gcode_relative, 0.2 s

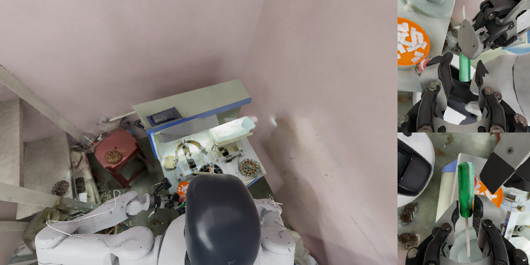R 203 87 110, 0 51 -86, 80 51 31, 20. L 205 138 137, 10 -88 -47, -64 -42 64, 29. Camera 71 47 1184, 48 -1 -88, 1 -100 2

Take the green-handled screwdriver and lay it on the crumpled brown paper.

T1 G91 G1 X0.0 Y0.0 Z0.0 A0.0 B0.0 C0.0 S0.0
T2 G91 G1 X-5.4 Y-1.4 Z-4.6 A-0.5 B-0.1 C-0.4 S30.0
